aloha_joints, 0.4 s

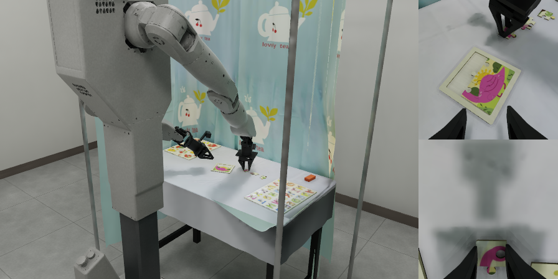R joints -49 -4 92 16 -80 -42 3, 660 -103 13, 12 6 -99, 30 -95 -2, 27. L joints 10 27 -49 -76 27 12 0, 534 43 82, 63 -47 -62, -60 -80 -1, 39. Torso joints -71. Base. Head 0 51. Camera -946 -1205 883, 72 61 -34, 65 -76 0
[0.173, 0.470, -0.863, -1.323, 0.479, 0.216, -0.006, 0.43, -0.860, -0.074, 1.614, 0.279, -1.391, -0.727, 0.055, 0.30, -0.071, 0.000, 0.000, 0.000, 0.000, 0.897]

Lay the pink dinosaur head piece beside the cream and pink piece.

[0.173, 0.467, -0.861, -1.330, 0.478, 0.214, -0.006, 0.44, -0.862, -0.071, 1.631, 0.277, -1.408, -0.718, 0.055, 0.27, -0.071, 0.000, 0.000, 0.000, 0.000, 0.895]
